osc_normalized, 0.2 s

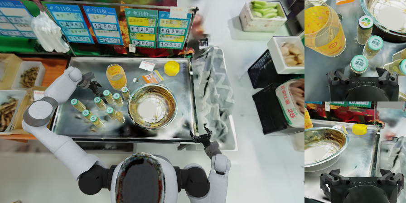R 307 -340 192, 80 22 -55, 27 -96 0, 102. L 575 357 201, 13 -32 -94, -93 -37 0, 84. Camera 43 -29 1297, 38 0 -92, 2 -100 0

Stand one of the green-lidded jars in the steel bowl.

[0.000, 0.000, 0.000, 0.000, 0.000, 0.000, -1.00, -0.002, -0.004, -0.012, 0.000, 0.000, 0.000, -0.65]
